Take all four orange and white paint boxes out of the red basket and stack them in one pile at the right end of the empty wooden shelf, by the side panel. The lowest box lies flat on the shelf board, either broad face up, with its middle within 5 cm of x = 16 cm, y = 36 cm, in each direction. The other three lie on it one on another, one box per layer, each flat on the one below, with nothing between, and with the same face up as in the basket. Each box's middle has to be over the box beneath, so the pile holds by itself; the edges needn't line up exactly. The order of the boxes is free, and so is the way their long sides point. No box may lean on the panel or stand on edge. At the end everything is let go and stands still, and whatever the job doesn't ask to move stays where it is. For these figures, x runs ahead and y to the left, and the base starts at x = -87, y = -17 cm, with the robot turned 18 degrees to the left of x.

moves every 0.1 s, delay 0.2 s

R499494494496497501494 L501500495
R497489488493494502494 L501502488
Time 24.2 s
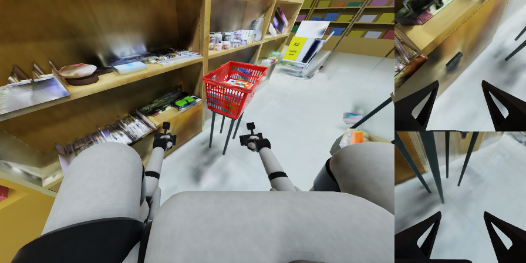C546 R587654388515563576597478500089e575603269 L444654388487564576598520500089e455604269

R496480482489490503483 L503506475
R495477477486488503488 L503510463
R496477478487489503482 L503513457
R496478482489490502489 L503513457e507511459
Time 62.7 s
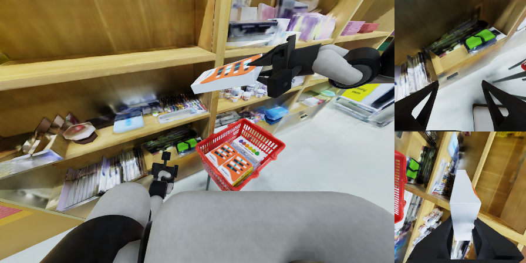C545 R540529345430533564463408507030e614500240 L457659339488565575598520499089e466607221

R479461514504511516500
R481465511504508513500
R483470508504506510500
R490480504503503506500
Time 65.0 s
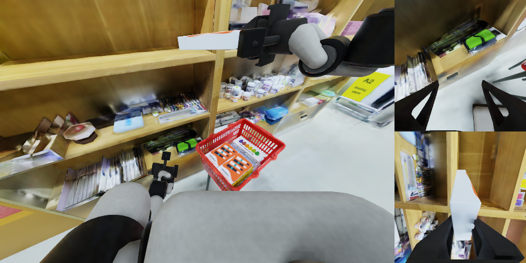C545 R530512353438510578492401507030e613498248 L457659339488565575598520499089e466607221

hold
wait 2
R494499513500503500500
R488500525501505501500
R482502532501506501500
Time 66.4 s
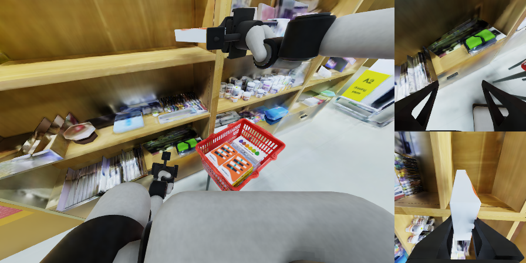C545 R520512376451506587497400505030e604501275 L457659339488565575598520499089e466607221

R479504532501505500500e479521538
R487506520499503500500
R487508519499503500500
R484504526501505500500
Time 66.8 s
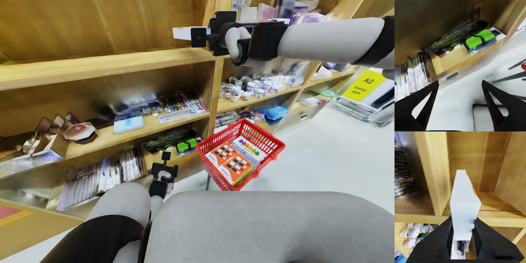C545 R513513389458504590498400504030e597507289 L457659339488565575598520499089e466607221

R481504533501506500500
R484504517
R484504516500502500500
R484504525500504499500e475515519
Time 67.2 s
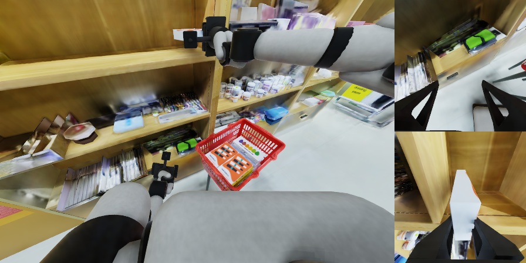C545 R509516399464504593499400503030e588511297 L457659339488565575598520499089e466607221

R483507531500505499500e470518521
R486509518
R486511511499501500500
R489508512
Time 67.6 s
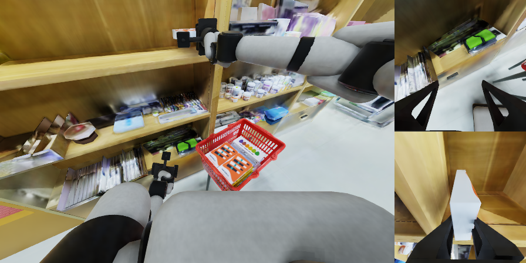C545 R504517409469503595498400503030e580516304 L457659339488565575598520499089e466607221

R491507513500501500500
R491507510
R492506505
R493506501
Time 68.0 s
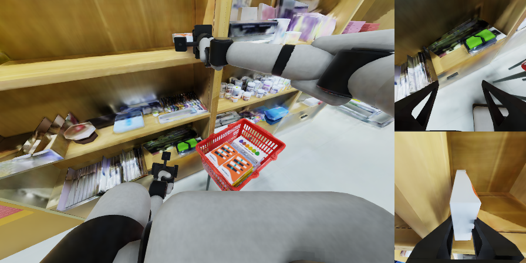C545 R502521414471504596499400504030e574519306 L457659339488565575598520499089e466607221

R495506501501500499500
R496507501
R496508500
R496508499
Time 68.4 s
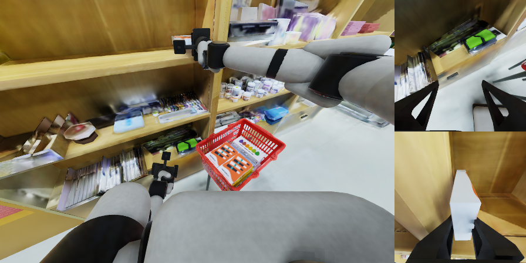C545 R501523415471504596499400503030e572520307 L457659339488565575598520499089e466607221

R497506499
R498502499
R498500499
R497499499
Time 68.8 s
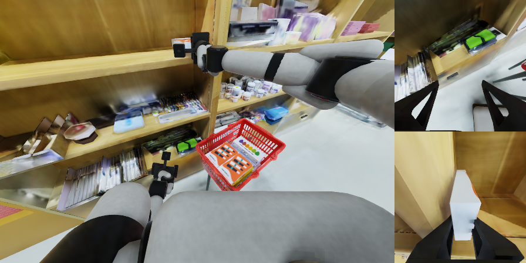C545 R500526415471504596499400504030e572522308 L457659339488565575598520499089e466607221

R498499499
R498500499
R498499499
R498499499
R498500499
R497500499
R498499499
R497500499
R498500499
R498499499
R498500499
R498500499
R498500499
R498500499
R498499499
R498500499
R497499499
R498499499
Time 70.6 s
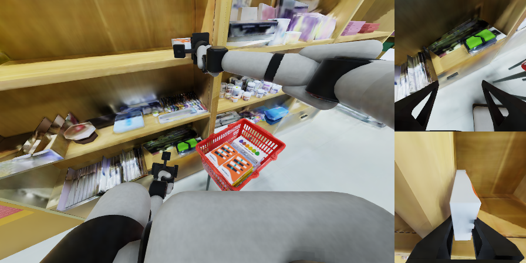C545 R500526415471503596498400503030e572521308 L457659339488565575598520499089e466607221

R498499499
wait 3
R499496501495500499516
R498493502490500497516
R498489503486500496526
R498491504484500496516
R498496504482500495524
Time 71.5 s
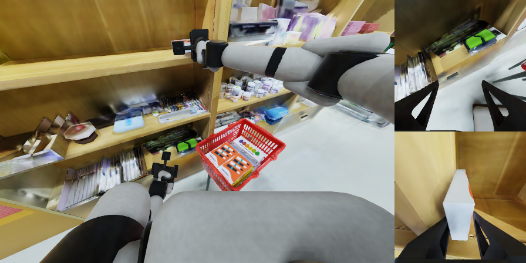C545 R500525416472509595496400508044e571519307 L457659339488565575598520499089e466607221

R497497504482500495516
R498498502482500495519
R497501499482499495511
R498503494485499496509
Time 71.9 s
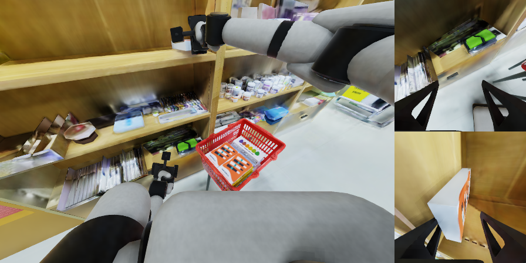C545 R500521418474534590489406533076e566511306 L457659339488565575598520499089e466607221

R500504491487500497500
R502505486492500499500
R505503483496500500500
R508501480
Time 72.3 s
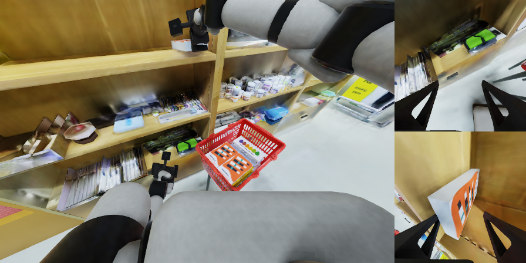C545 R499521416476551583485414548087e563506304 L457659339488565575598520499089e466607221

R510499481
R509499483
R506504490
R507502487
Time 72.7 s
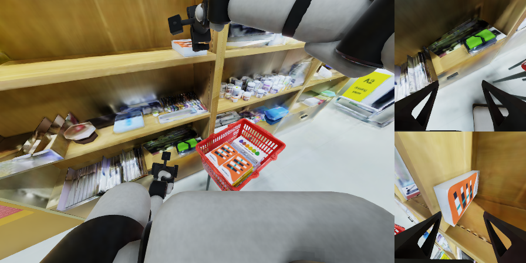C545 R500519409475551582485414548087e568504302 L457659339488565575598520499089e466607221

R508497480497500500500
R506496485
R505502495
R503508499497501500500
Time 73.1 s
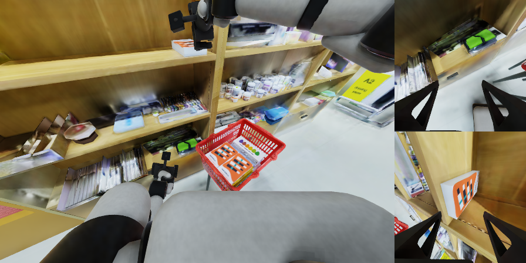C545 R502516403475551583484414548087e573501299 L457659339488565575598520499089e466607221

R503510499496501500500
R502510499496500500500
R502510499496500500500
R502510499497500500500
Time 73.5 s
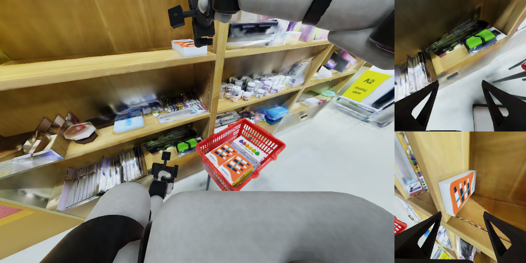C545 R503514403475550583484413547087e574499297 L457659339488565575598520499089e466607221

R502509499497500500500
R502510499496500500500
R502510499496500500500
R502510499496500500500
R502510499496500500500
R501510499496500500500
R501510498496500500500
R501510498496500500500
R502510499496500500500
R502510499496500500500
R502510499496500500500
R501510498496500500500
R501510498496500500500
R502510499496500500500
R502510499496500500500
R502510499497500500500
R501510499497500500500
R502510499496500500500
R501510498496500500500
R501510499496500500500
R507510486494502501500
R512511473492504502500
R517511466490506503500
R520506466490507503500
R521507466490507503500
R514508479492504502500
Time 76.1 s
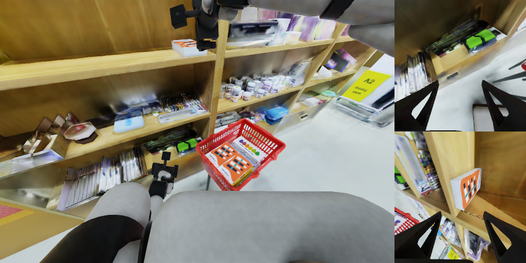C545 R507516393478555580491417554087e579497294 L457659339488565575598520499089e466607221

R518511483490505503485
R526516480485509505485
R523514483488508504492
R519518485488508505486
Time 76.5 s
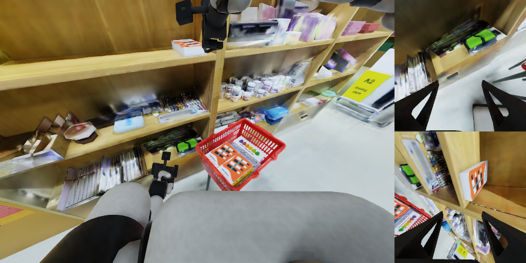C545 R512517385480560578497421561080e583495290 L457659339488565575598520499089e466607221

R520528482485509506486
R513524487488506504492
R516527491488507504485
R517533487486509506485
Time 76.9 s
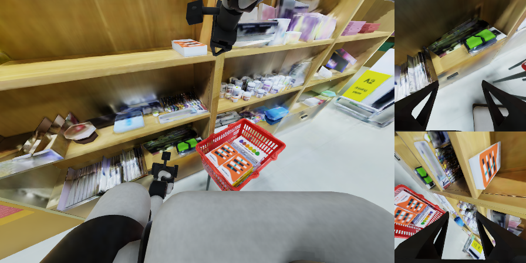C545 R520521378485570570511431571056e587495287 L457659339488565575598520499089e466607221

R513529489488507505492
R514531489488507505485
R516533487486508506485
R515530488487507505492
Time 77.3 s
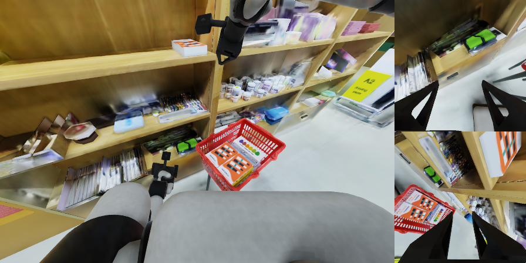C545 R526531375488578562524442578036e590498289 L457659339488565575598520499089e466607221

R517531487487507504487
R518531484487508505486
R517528485488507505493
R521530485488507505493e512504493
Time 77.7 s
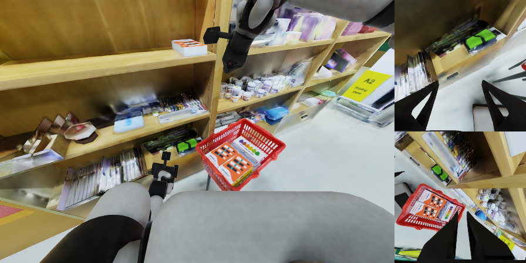C545 R533540372488584552537455581013e594502289 L457659339488565575598520499089e466607221

R523530483488507505493e513501489
R527529484488507505500
R517517491492505504500
R517520489492504504500
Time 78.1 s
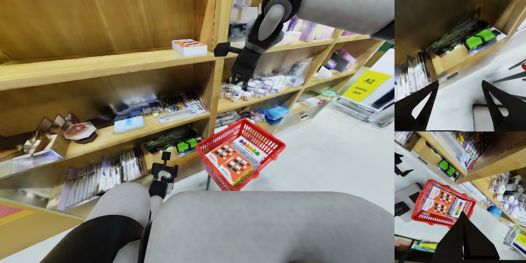C545 R539549367488590543546467583000e598504288 L457659339488565575598520499089e466607221

R519524485491505505500e511499487
R527529484490506505500e513498483
R519521488492504503500
R518516490493504504500
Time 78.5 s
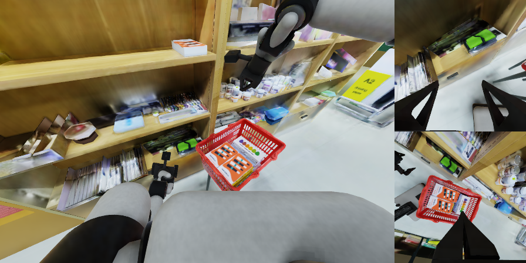C545 R549557363487593535554477581000e603505283 L457659339488565575598520499089e466607221

R520522487491504505500
R526528484490506505500
R517524486492504504500
R515523486492503504500
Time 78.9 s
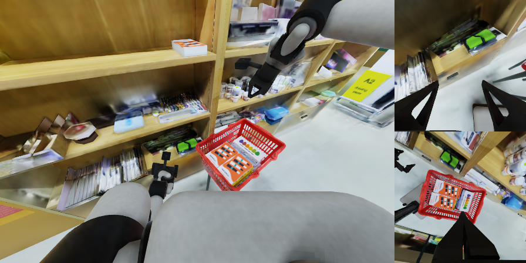C545 R558562361486594531560483578000e606505279 L457659339488565575598520499089e466607221

R517525485492503504500
R523529483491504505500
R516523487493503504500
R514523487493503504500
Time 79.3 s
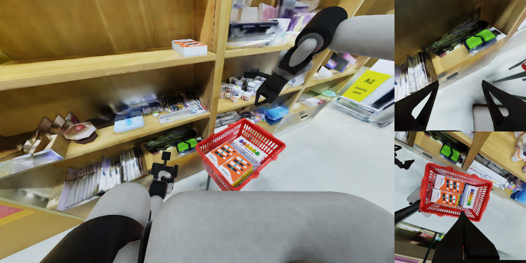C545 R566570357484596525565491575000e609507275 L457659339488565575598520499089e466607221

R516526487492503504500
R523531486491504504500
R517525488493504504500
R514525489494504504500
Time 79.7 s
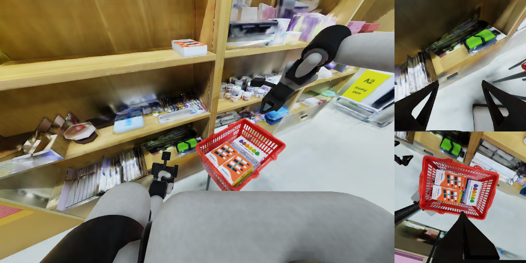C545 R574578354482596520568498573000e612509273 L457659339488565575598520499089e466607221

R515529489493504504500
R519535488492504504500
R513527488493503504500
R508527490494503504500
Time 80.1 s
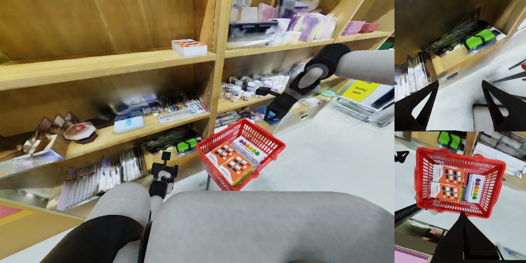C545 R581587352481597516572503570000e614512271 L457659339488565575598520499089e466607221

R507532493494503504500
R509540492493504504500
R504530490494502504500
R498529493495501503500
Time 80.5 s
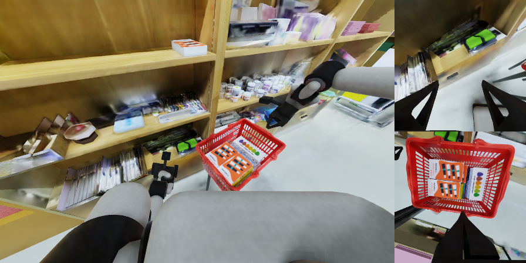C545 R586597351479597512575509566000e615515272 L457659339488565575598520499089e466607221

R497533497496502503500
R498541498495503503500
R497531493495502503500
R495529495496501503500
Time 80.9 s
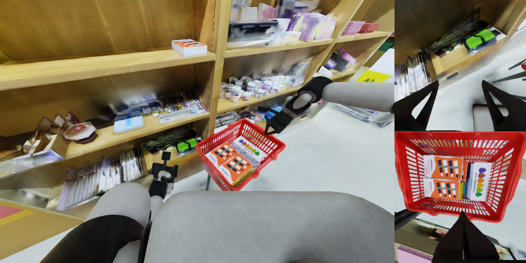C545 R588608351477597509576512563000e615521275 L457659339488565575598520499089e466607221

R494532499497501503500
R495536499497501503500
R493531493496500503500
R494524495496501502500
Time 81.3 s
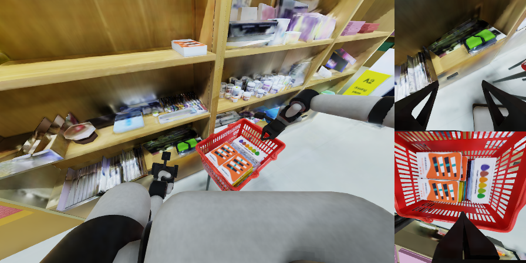C545 R588620352476597507578515561000e614527279 L457659339488565575598520499089e466607221

R495521497497501502500
R494518498498501502500
R495517496498500502500
R495515496497500502500
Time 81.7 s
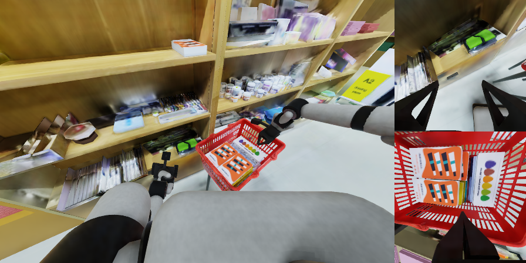C545 R587628352476597505578517561000e613533282 L457659339488565575598520499089e466607221

R495512496498501502500
R494510495498501503500
R495511495497500503500
R494511496497500503500
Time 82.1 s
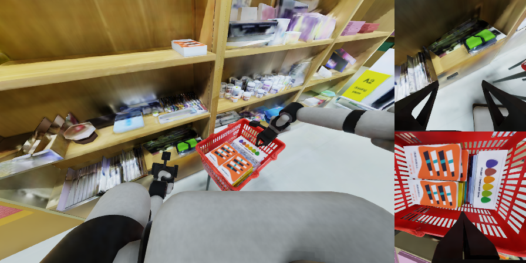C545 R586632353476597505578516560000e612536284 L457659339488565575598520499089e466607221

R494509496498500503500
R494507495498500502500
R497505494498501502500
R498503495
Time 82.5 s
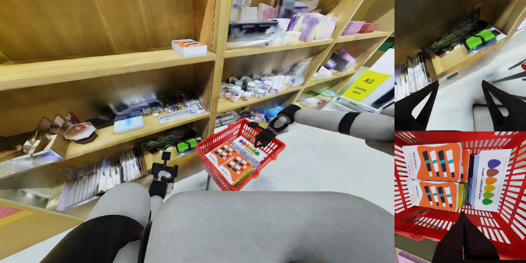C545 R585635353475597504578518560000e612537285 L457659339488565575598520499089e466607221

R498503494498501502500
R497503494497500502500
R497503494497500502500
R497503494498501502500
R496503494
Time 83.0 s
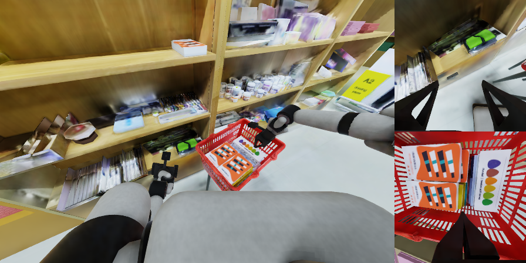C545 R585635353475597504578517560000e611538285 L457659339488565575598520499089e466607221

R497503494
R496503493497500502500
R496503493497500502500
R495503494498500503500
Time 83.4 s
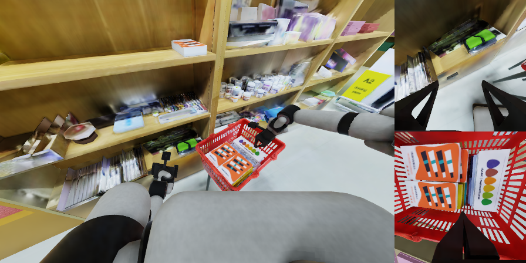C545 R585635353476597505578517560000e611538285 L457659339488565575598520499089e466607221

R495503493498500503500
R496503493497500502500
R496503493497500502500
R496503493498500503500
R496503493498500503500
R496503493497500502500
R496503493497500502500
R495503493497500502500
R496503493498500502500
R496503493498500502500
R497503494498500502500
R496503493497500502500
R496503493497500502500
R496518493
R494533492498501502500
R494534489498501502500
R493536487497500501500
R495538491
R494531493
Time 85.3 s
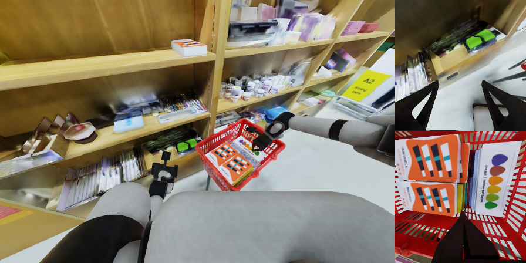C545 R585645352476597504579517559000e610544286 L457659339488565575598520499089e466607221

R492533490
R493536492
R494532492499501501500
R492528489498501502500
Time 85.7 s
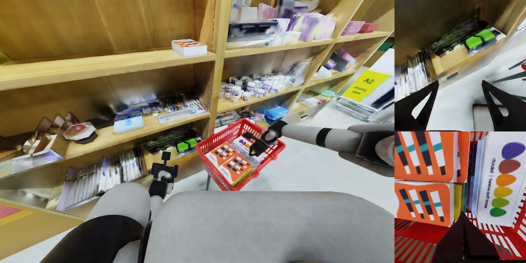C545 R585656352477597505579516560000e607551288 L457659339488565575598520499089e466607221

R493524492498500502500
R496519494
R494515493498500503500
R484509486494499509500
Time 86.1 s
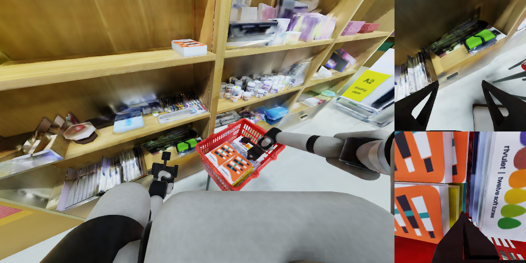C545 R584666352478597505579514559000e604557289 L457659339488565575598520499089e466607221

R476505478489498514500
R479503481489497514500
R481503485490497513500
R483503488493498509500
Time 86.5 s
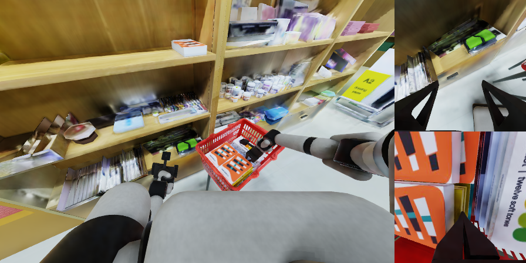C545 R581668349471596500577523559000e603559290 L457659339488565575598520499089e466607221

R483503488496499506500
R494502495497499505500e500505498
R502501501497499504500
R502491499497500503500
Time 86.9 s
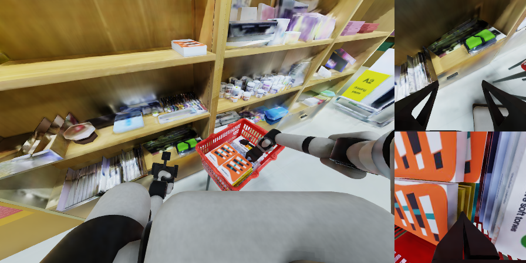C545 R580668348463593494574533559000e602559291 L457659339488565575598520499089e466607221

R500480496498500502500
R490480492499500503500
R485487488
R482497481497500502500
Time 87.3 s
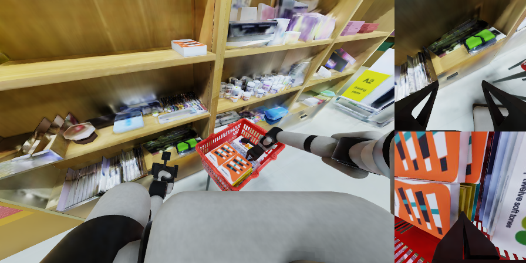C545 R580664349461592493572535559000e603558290 L457659339488565575598520499089e466607221

R483502478496500502500
R485499481496500502500
R485497481496500503500
R483492482496500504500
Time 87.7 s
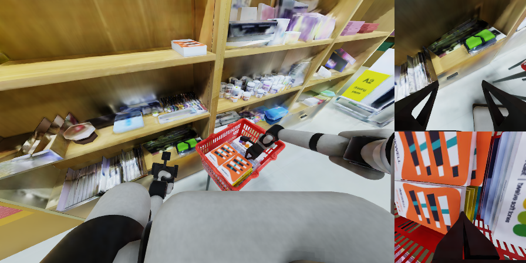C545 R577660349463593496573532560000e605556289 L457659339488565575598520499089e466607221

R482489482496500504500
R482482482496499503500
R483478482496499502500
R482472482499493502500
